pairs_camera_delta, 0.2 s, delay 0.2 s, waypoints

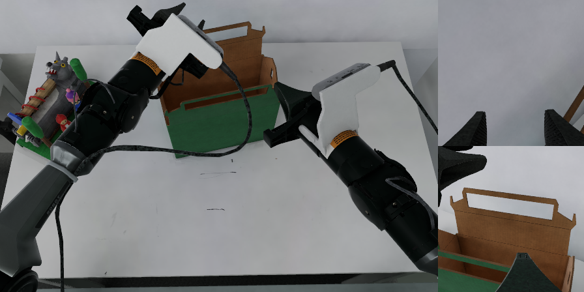R 97 -85 615, -50 -65 57, 86 -45 23, 0. L -51 -211 654, 41 -73 54, 76 60 24, 40. Camera 850, -1 -42 -91

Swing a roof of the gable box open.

R: position x=-51 y=-53 z=-19 rotation rx=-6.0 ry=+3.7 rz=-0.4 | L: position x=-30 y=-18 z=+9 rotation rx=-6.5 ry=+2.2 rz=-9.3 grip=+1
